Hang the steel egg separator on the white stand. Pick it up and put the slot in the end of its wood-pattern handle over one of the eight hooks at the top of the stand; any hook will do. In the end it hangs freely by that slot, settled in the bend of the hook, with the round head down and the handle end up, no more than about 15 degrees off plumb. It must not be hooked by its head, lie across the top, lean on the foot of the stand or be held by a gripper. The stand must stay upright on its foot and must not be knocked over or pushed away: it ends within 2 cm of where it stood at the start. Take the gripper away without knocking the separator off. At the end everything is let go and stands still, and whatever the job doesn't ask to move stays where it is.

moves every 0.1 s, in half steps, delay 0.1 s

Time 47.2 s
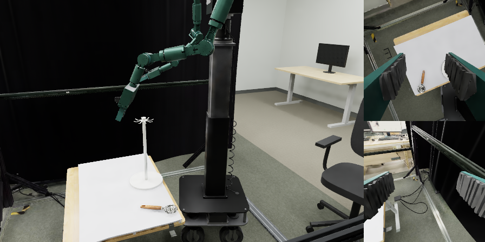C520 R416608791409541501501499600080e532525802 L425610559458591503504498600049e525526555 E500563

R498522500502500508500 L508526500498502490500
R496520496500500510500 L508526500500502490500
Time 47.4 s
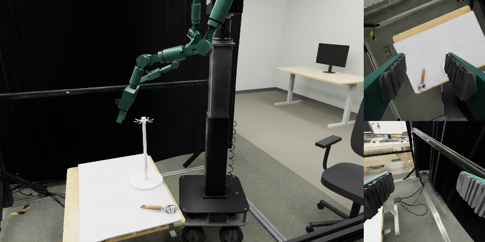C520 R416610792407538501501498600080e527525800 L426612559461592503505499600049e523526555 E500563

R498520496500498510500 L506526500500502490500
R496510494 L504516500500500494500
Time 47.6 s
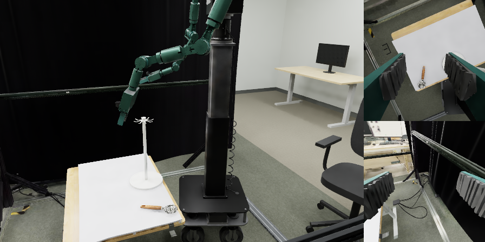C520 R417613792406535501501498600080e521524796 L427615559465594503505499600049e521525556 E500563

R492508494500500506500 L504516500500500494500
R498518498500500508500 L508524500498502492500
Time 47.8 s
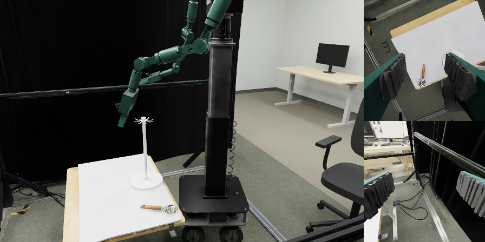C520 R415613791405531500500498600080e514525792 L428617559468595503505499600049e519526556 E500563

R502524500500500506500 L506526500498502492500
R500524500500500506500 L508526500500502492500
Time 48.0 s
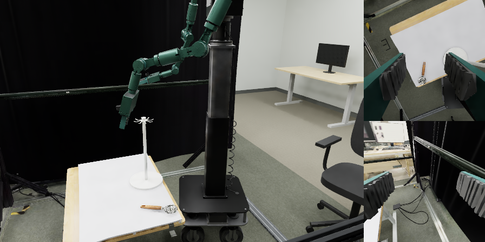C520 R415614791404529500500498600080e514527792 L429620559471596502506499600049e519529556 E500563

R500524500500500508500 L508528500500502490500
R500524500500500508500 L506526500500502492500
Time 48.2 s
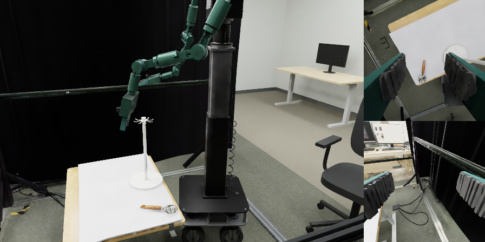C520 R415617791404527500500498600080e515531792 L430622559474597503506499600049e517532556 E500563

R500524500500500506500 L506524500500502494500
R500524500500500508500 L508528500498502492500
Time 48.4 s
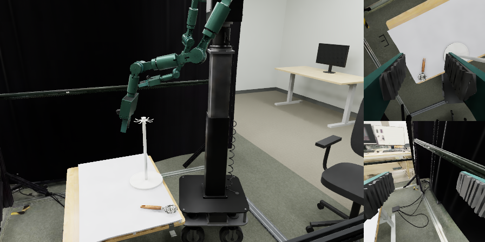C520 R415619791403525500500498600080e515536792 L430624559477597503507499600049e516536555 E500563

R502522498500500506500 L506526500498502492500
R500524500498500506500 L506526500500502492500
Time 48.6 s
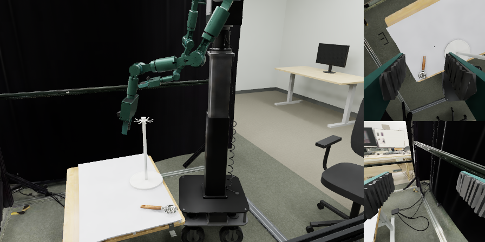C520 R415621791403522500500498600080e515539791 L431627559479598502508499600049e515539555 E500563

R498522498498500508500e524554512 L508526500500502490500
R498522500500500508500e534554518 L506524500498502492500
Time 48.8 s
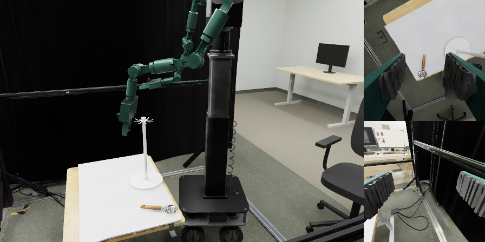C520 R415623791402520500500499600080e514542790 L432629559483598502509499600049e513541555 E500563

R506526502500500506500e520548516 L504524500498502494500
R504528500500500508500 L508528500500502492500
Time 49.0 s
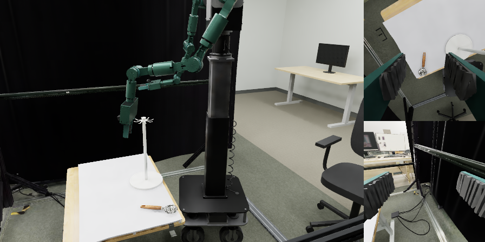C520 R415625790401517500500500600080e517547791 L433632559486599502509499600049e512546555 E500563

R500522500500500506500 L508524500500500492500
R500522500500500506500e474526486 L506524500498500492500
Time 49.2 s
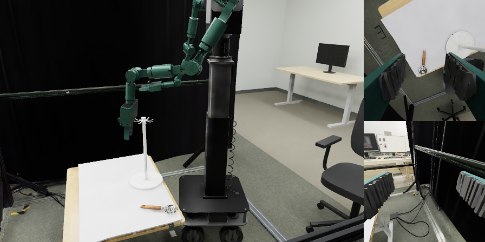C520 R417629792401516501500498600080e515552791 L433634559489599502510499600049e511549555 E500563

R498520498500500510500 L506526500498502492500
R498522500500500508500 L506526500500502492500
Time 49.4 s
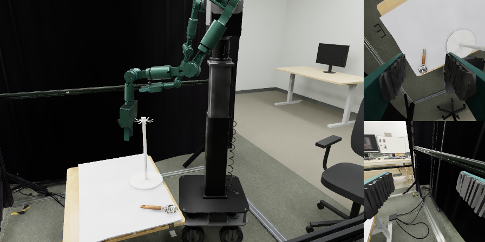C520 R415629791401512500500499600080e514554790 L434636559491600501510500599049e509551556 E500563

R500522500500500506500 L506524500500502492500
R500524500500500508500 L506526500498502492500
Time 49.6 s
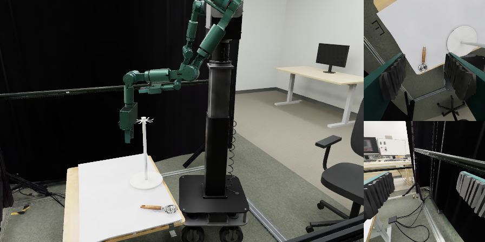C520 R415631791400509500500499600080e513558789 L435638559494600501511499599049e508555556 E500563

R500520500500500506500 L506524500498502494500
R500522500500498506500 L506524500500502494500
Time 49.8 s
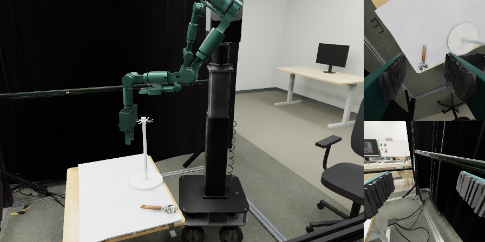C520 R415633791400507500500499600080e513562789 L435641559497600501511500599049e507558556 E500563

R500524500500498508500 L508526500
R500522500500500506500 L506524500500502498500
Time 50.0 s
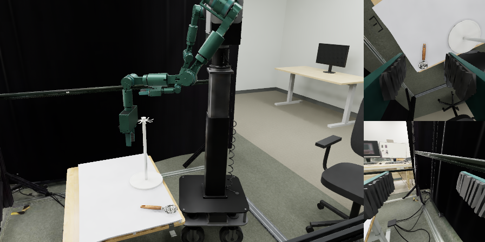C520 R415634791400504500500499600080e514565789 L436643559499600501512499599049e506561556 E500563

R500522500498500506500e512544504 L506526500
R500524500498500508500e514550504 L508528500
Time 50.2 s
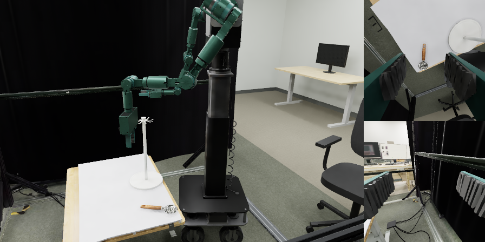C520 R414636791400501500500499600080e514571790 L436645559500600501513499599049e506566556 E500563

R502524500500500506500 L508524500
R502522498500500506500 L508524500500502498500
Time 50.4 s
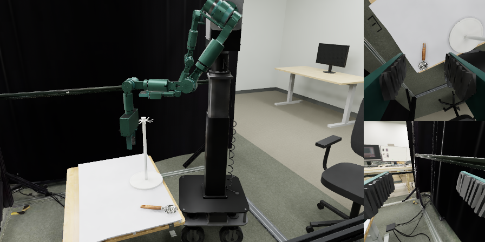C520 R415639791400499500500499600080e515574790 L437647559500600501513499599049e506569555 E500563

R500522498500500508500 L508528500
R500520500500500506500 L506524500
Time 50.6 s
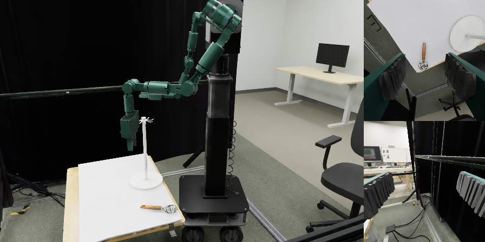C520 R415640791400497500500500600080e515577790 L438649559500600501514499599049e507573555 E500563

R500520500500500506500 L506524500500502500500
R498522500500500510500e514554510 L508526500e508554496
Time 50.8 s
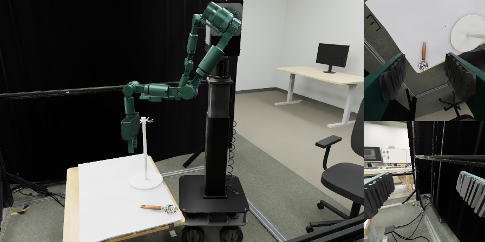C520 R416643791400495500500499600080e515581789 L438652559500600501514499599049e507577555 E500563

R500522500500500508500e500540504 L506526500e508544498
R502522500500500508500e494536506 L506524500500502500500e506544496
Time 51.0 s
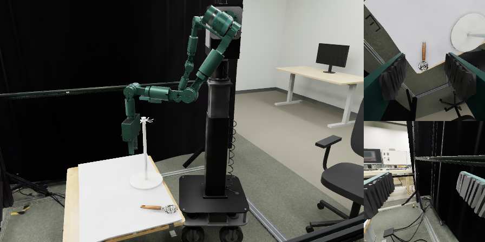C520 R415644791400492500500500600080e514585788 L439654559500600501515499599049e508581555 E500563

R500526498500500508500 L508528498
R498522500 L508524498
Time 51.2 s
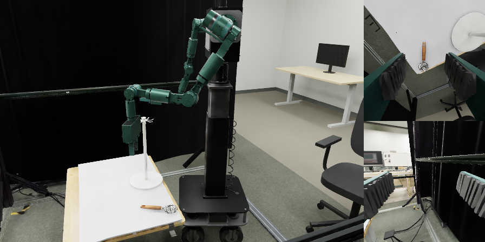C520 R416647790401490499499500600080e514589789 L440656559500600501515499599049e508585554 E500563

R500522500500500506500 L508524500500502500500
R500520500500500510500 L508526500
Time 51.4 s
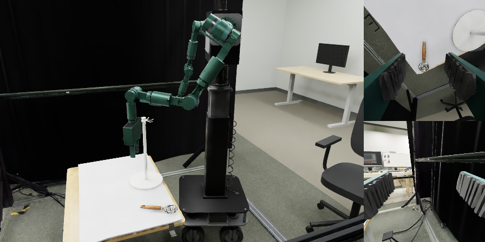C520 R416648791401487500500499600080e514593788 L440659559500600501516499599049e509590554 E500563

R500522502500500508500 L506526500
R500522500500500508500e508544508 L506524500498502500500
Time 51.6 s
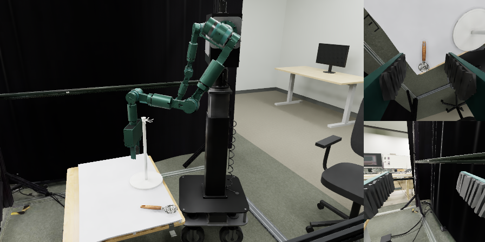C520 R415650791401485500500499600080e514596788 L441661559500600501516499599049e510593554 E500563

R500524500500498508500 L508526500
R502522500 L506524500
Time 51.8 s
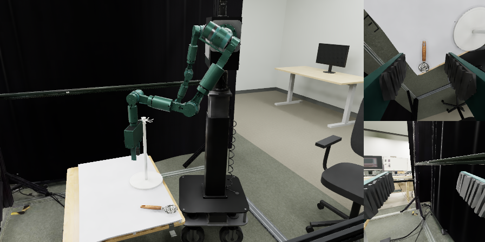C520 R415651791402481500500499600080e514600788 L442663559500600500517500599049e510597554 E500563

R502522500500500506500 L506526500500502500500
R500522500498500508500e508550506 L508526500
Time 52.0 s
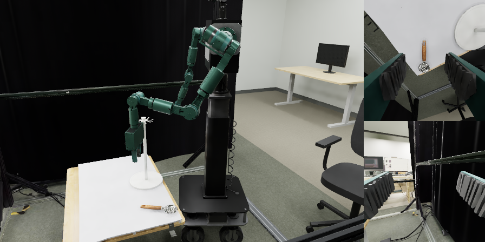C520 R415654791402480499499499600080e514604788 L442665559500600500517500598049e510601553 E500563

R500522500498500506500e500536504 L508524498
R500522500500500504500e496534508 L506524498
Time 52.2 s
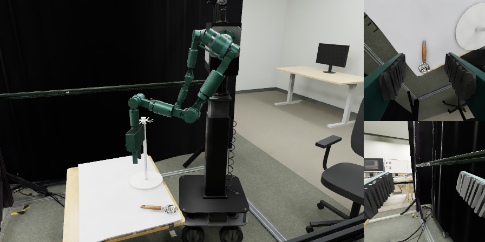C520 R415656791403477500499500600080e514608788 L443667559500600500518500598049e511605553 E500563

R498522500500500504500 L508526500500502500500
R500526500 L510530500
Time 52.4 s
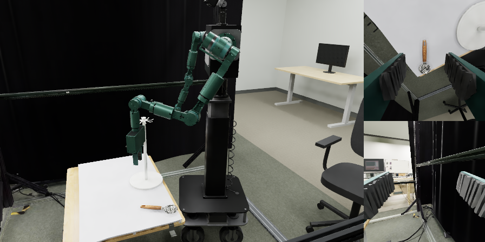C520 R416659791403476500500501600080e514612788 L444670559500600500518500598049e511609553 E500563

R500520500500500502500 L506524500
R500520500 L506524500500502500500
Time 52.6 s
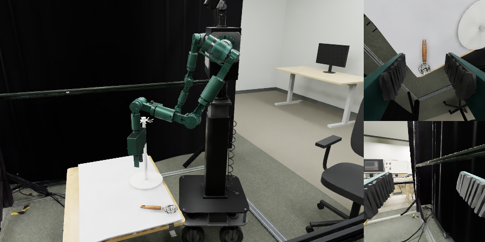C520 R416661791403476500499501600080e514614788 L445672559500600500519500598049e512611553 E500563

R500522500 L508524500
R500522500 L508524500500502500500
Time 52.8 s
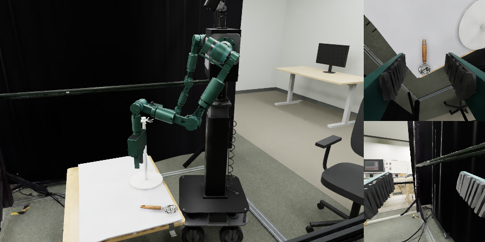C520 R416663791403476500499501600080e514616788 L445674559500600500519500598049e512614553 E500563

R500520500 L506524500
R500518500 L506522500
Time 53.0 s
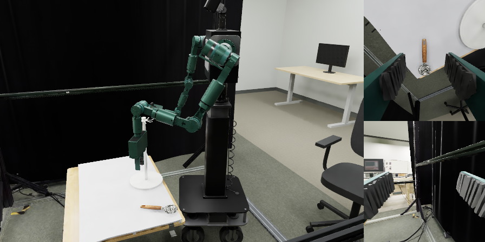C520 R416665791403476500499501600080e514618788 L446677559500600500520500598049e513616552 E500563

R500516500 L506518500500502500500
R500512500 L504514500
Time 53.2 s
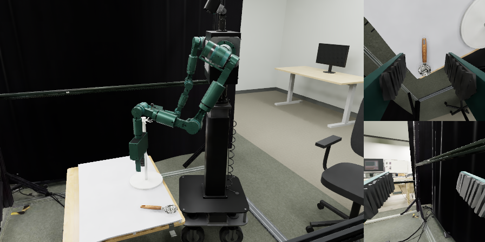C520 R416666791403476500499501600080e514619788 L447679559500600500520500598049e514618552 E500563

R500510500 L504512500
R500512500 L504514500
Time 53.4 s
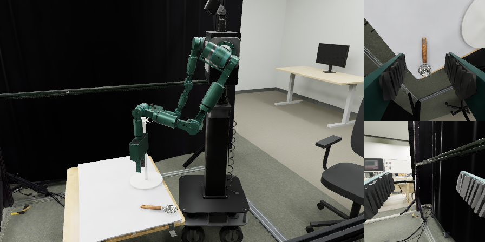C520 R416667791403476499499500600080e513620788 L447680559500600500520500598049e514619552 E500563

R500512500 L504514500500502500500
R500512500 L504514500
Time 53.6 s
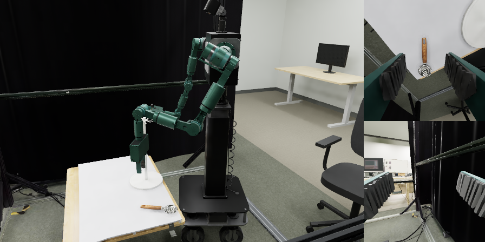C520 R416668791403476500500500600080e513621788 L448681559500600500521500598049e515620552 E500563

R500510500 L504510500
R500510500 L502510500
